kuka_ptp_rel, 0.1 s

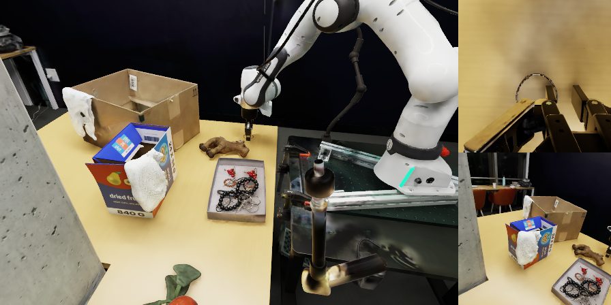R joints -36 54 3 -99 -6 153 -32, 537 -342 15, -1 0 -100, -6 100 0, 25. Camera 404 752 683, 17 -80 -57, -98 -21 0

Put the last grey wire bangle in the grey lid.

GRIP(24.2)
